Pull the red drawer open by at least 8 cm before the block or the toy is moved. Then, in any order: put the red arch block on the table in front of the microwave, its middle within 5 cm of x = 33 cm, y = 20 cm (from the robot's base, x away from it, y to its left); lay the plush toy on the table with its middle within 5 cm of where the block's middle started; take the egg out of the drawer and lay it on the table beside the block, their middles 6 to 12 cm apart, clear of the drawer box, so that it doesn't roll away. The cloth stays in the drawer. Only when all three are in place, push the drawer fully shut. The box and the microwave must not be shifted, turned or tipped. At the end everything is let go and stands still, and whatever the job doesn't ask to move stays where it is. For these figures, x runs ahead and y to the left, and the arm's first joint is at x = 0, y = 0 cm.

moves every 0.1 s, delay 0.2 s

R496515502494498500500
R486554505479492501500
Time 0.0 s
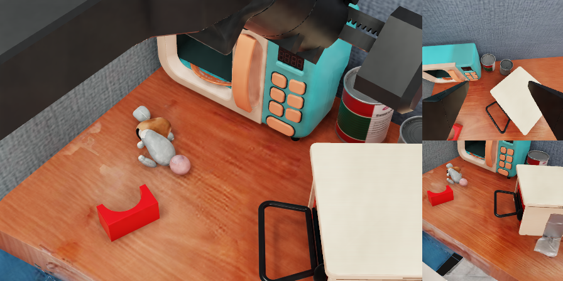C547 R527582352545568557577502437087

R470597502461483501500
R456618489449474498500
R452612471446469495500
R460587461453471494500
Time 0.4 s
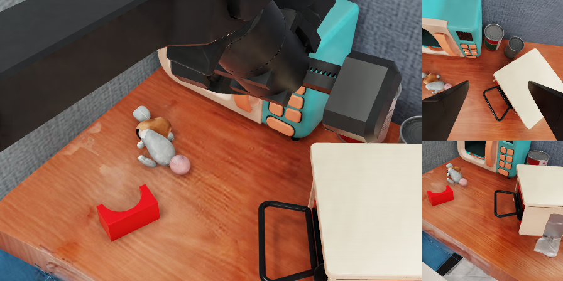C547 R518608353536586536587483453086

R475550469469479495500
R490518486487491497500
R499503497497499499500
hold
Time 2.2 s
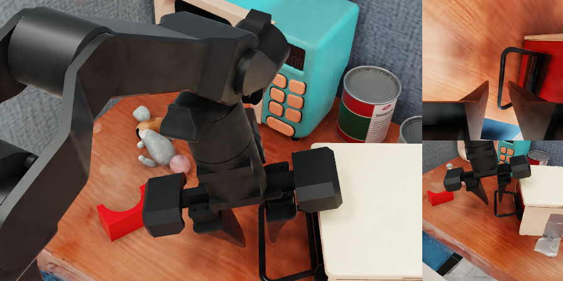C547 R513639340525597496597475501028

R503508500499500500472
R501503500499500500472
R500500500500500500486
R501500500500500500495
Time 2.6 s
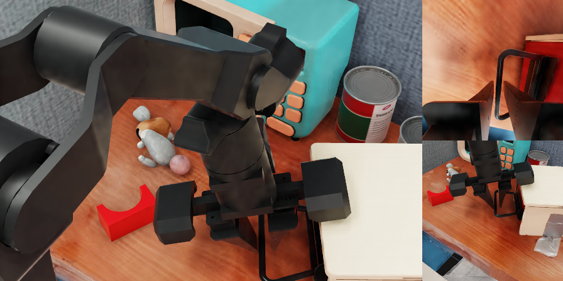C547 R514642341523597496597477501010

R501500499500500500495
R501500499500500500495
R495500499
R489500499
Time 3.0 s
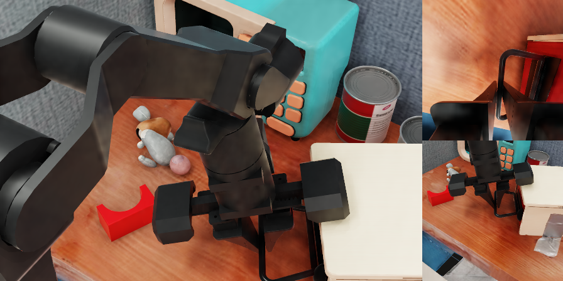C547 R514642341523597496597477501006

R487500499
R486499499
R486499500
R486500498
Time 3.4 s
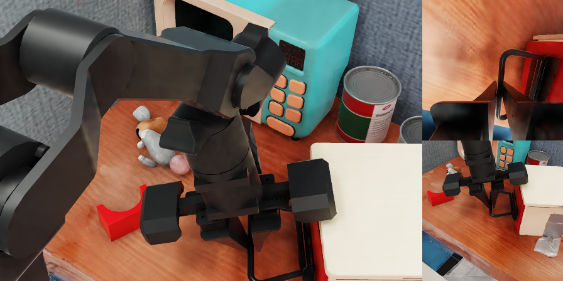C547 R510642340523597496597477501006

R486500499
R487500498
R487499499
R487499499
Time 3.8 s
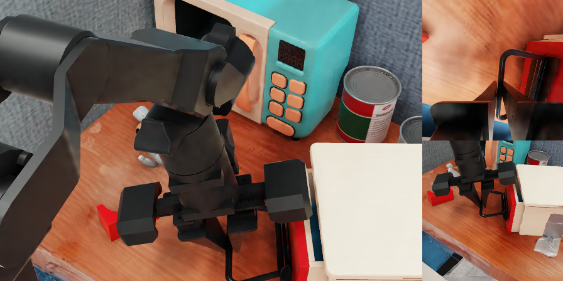C547 R505642340524597496597476501006

R486499500
R486498500
R486499499
R486499499
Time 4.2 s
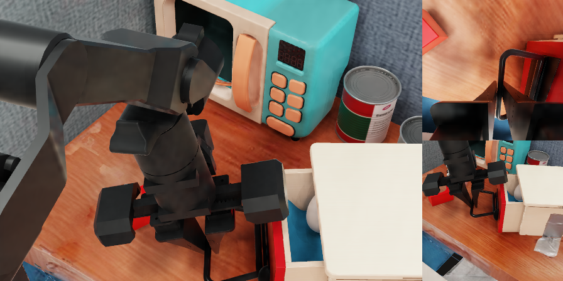C547 R499642340524597496597476501006

R487499499
R487499499
R487498500
R487498501
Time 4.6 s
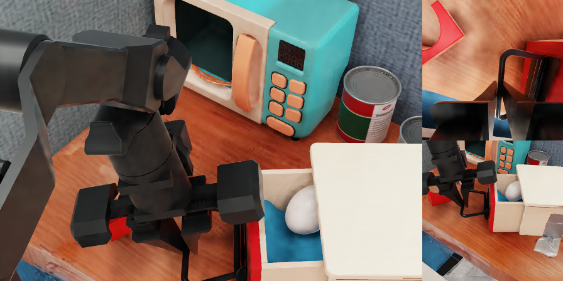C547 R494642340524597496597476501006

R492498500
R494499500
R493499500
R496498501501500500533
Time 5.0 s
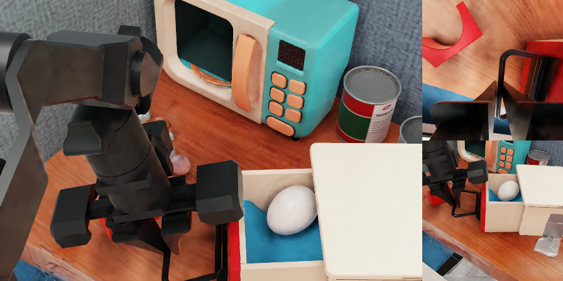C547 R490642340524597496597476501006

R501499500500500500533
R501493502501500500527
R498489500500499500505
R496486500
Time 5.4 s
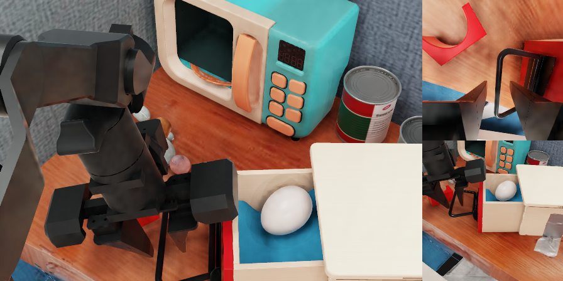C547 R489641340525597496597475501036

R496486500
R496486500
R496487500
R498492500
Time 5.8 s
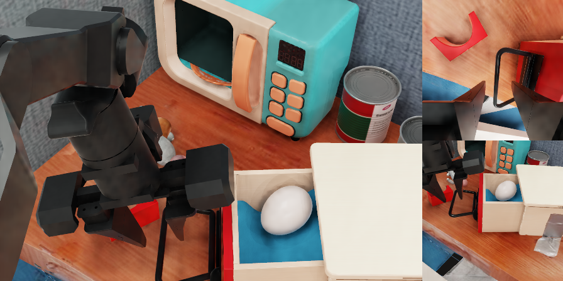C547 R487636340525597496597475502038

R500497500
hold
hold
hold
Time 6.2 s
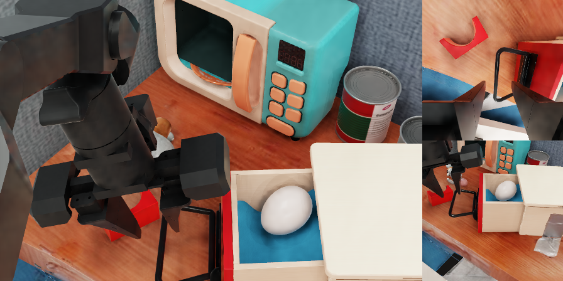C547 R487633340525597496597475502038

R499500502500499501500
R496501506499494503500
R492501511498488507500
R489501516497482510500
R487500520498478512500
R486500521499476513500
R487500521500477512500
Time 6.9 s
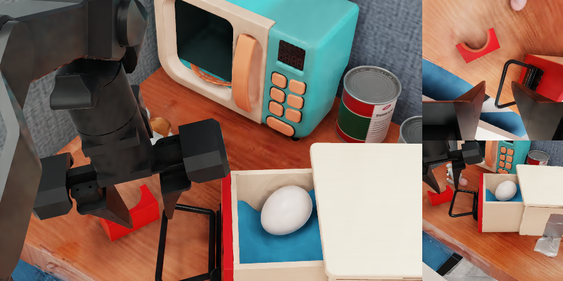C547 R484634345515599497597486520038

R488500519501480511500
R490499515501483509500
R495499509501490505500
R497500504501496502500
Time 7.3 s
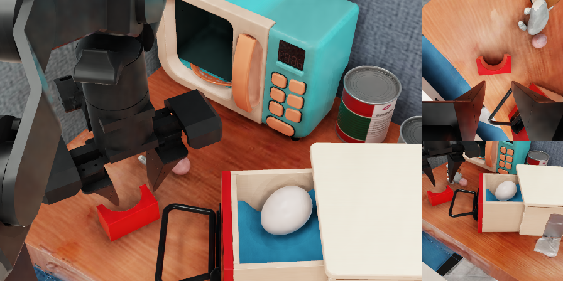C547 R479634353498600500588501548038

hold
hold
hold
hold
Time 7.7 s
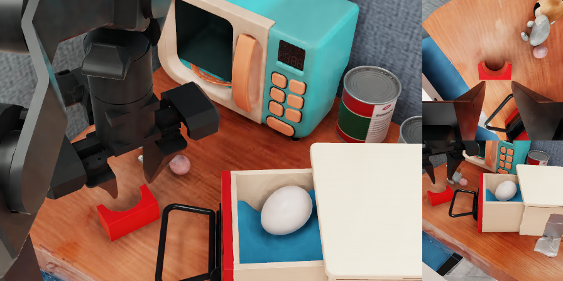C547 R478634355495600501585504552038

R499506500499500500540
R498511500499500500540
R497515500499500500532
R497515501499500501511
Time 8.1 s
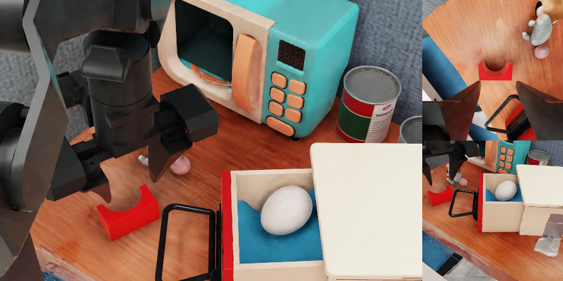C547 R478635355495600500585504552063

R498515501
R498513501
R499509500
R499508501
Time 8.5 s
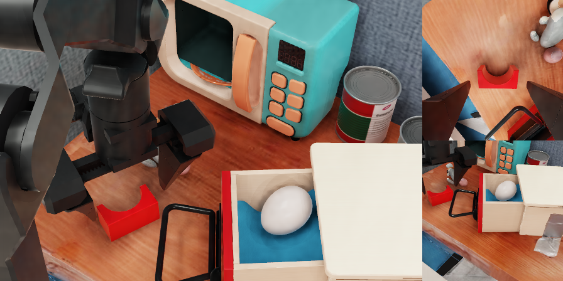C547 R477641355494600500585505553083

R500510501
R499510500
R499509500
R499508500
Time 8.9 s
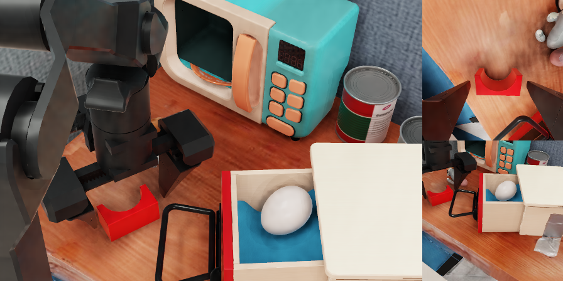C547 R477645355494600500585505553083

R500508501
R500507500
R499504500500501500460
R499501500500501500460
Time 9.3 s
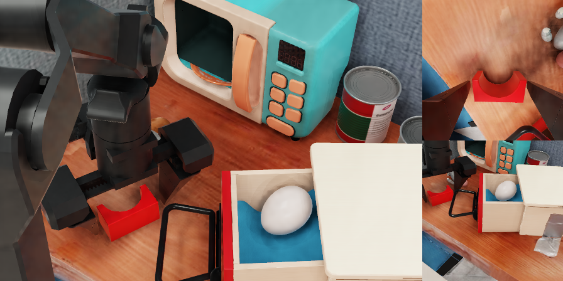C547 R477648355494600500585505553083

R500500499500500500460
R500500500500500500460
R500500500500500500460
R500500500500500500460
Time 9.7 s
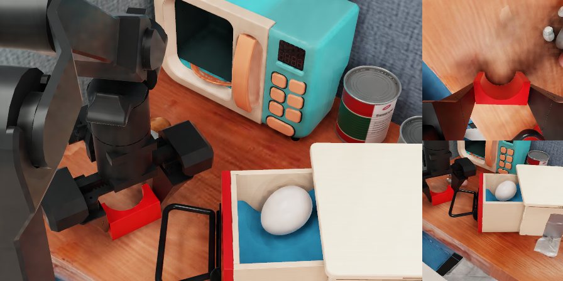C547 R476648355494600500586505552058

R500496501
R501492500
R501489501
R501490501
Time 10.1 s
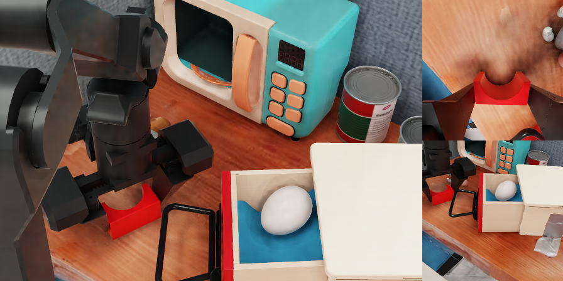C547 R477648356494600500585505552058

R500490500
R500489501
R499492501
R500498500
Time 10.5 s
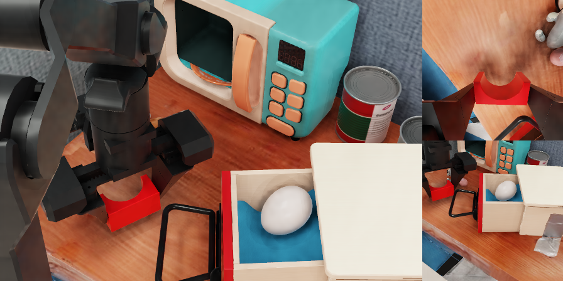C547 R477644355494600499585505552058

hold
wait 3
R503498506500503500490
R513493519500510500490
R524489533500517500490
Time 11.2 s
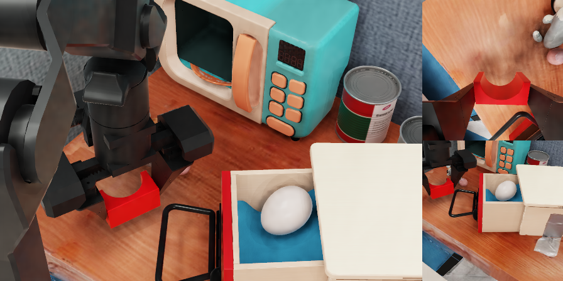C547 R477642356494600500586505552058

R532488539500522500490
R532490536500520500490
R523494522500514500490
R511497509500506500490
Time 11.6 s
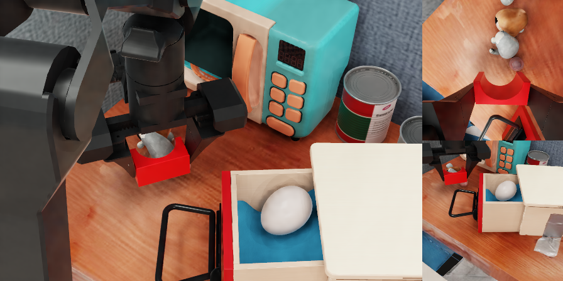C547 R487639368495600501595505530058

R502500502
hold
hold
hold
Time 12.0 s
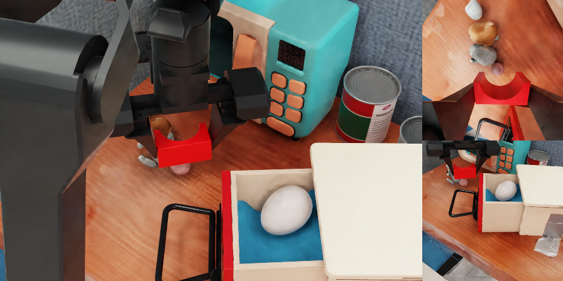C547 R491638372495600501597505522058

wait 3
R500506500500498500490
R501512500500496500490
R501514500500495500490
R501514500500495500490
R500514500500496500490
R500515500500497500490
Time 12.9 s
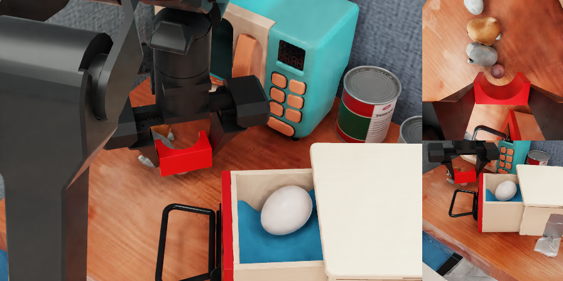C547 R491642372495600501596505527058

R500512500
R500510499
R500505499500500500523
R500502499500500500523
